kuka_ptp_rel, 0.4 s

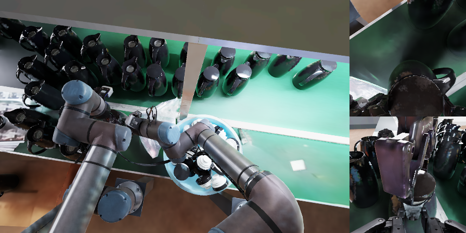R joints 132 -63 109 -182 -62 156, 344 359 184, 14 77 -62, 98 -19 -1, 29. L joints 86 -107 124 -108 -90 31, 360 415 201, 1 -1 -100, 56 83 0, 78. Camera 199 93 1001, 25 4 -97, 15 -99 0

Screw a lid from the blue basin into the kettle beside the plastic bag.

R: PTP_REL {A1 0.00, A2 -0.01, A3 0.01, A4 -0.08, A5 0.01, A6 0.00}
R: GRIP(12.1)
L: PTP_REL {A1 -0.13, A2 -0.19, A3 0.35, A4 -0.60, A5 0.32, A6 33.50}
L: GRIP(59.6)
